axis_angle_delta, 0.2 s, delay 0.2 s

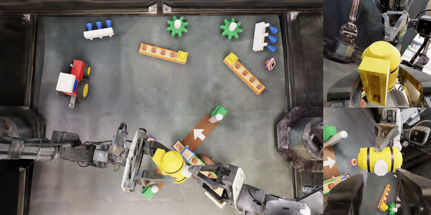R -85 -84 240, 23 84 -49, 55 30 78, 45. L -71 -34 209, -14 -98 15, -84 20 50, 53. Camera -6 -8 861, 12 1 -99, 0 -100 -1

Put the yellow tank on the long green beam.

right position: 0.4 1.1 -0.9; rotation: -0.42 -0.52 -0.74 0.5; gripper: 4.4
left position: -0.3 0.1 0.3; rotation: -0.88 -0.19 -0.44 0.9; gripper: 1.2
